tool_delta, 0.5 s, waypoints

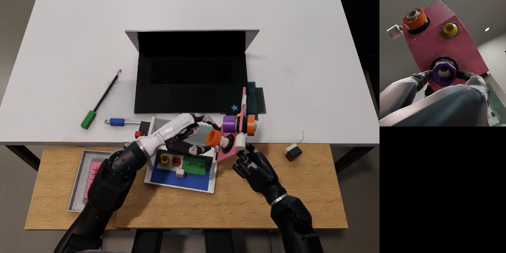R 119 708 311, -70 -67 25, -11 44 89, 34, tips 10 90 163, 11 146 178, -5 101 117, -19 108 113, -38 117 110. L 50 671 323, 92 28 -28, 38 -43 82, 40, tips 10 98 159, 11 161 162, 26 112 111, 34 109 111, 57 108 108. Camera 880, 0 88 47, 100 0 0

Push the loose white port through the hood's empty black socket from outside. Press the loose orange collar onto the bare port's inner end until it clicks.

R500500500500500500466t500500500 L505500518499499500460t500500500i500500500
